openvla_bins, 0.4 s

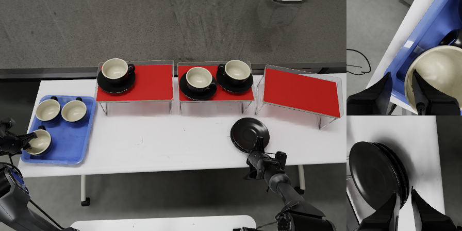R 314 151 934, 7 -8 99, -15 98 9, 18. L -580 129 904, -8 32 94, 85 -47 23, 29. Camera 936, 3 -48 -88

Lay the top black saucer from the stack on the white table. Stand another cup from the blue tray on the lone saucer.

128 127 135 123 127 127 45 128 128 128 129 128 128 0
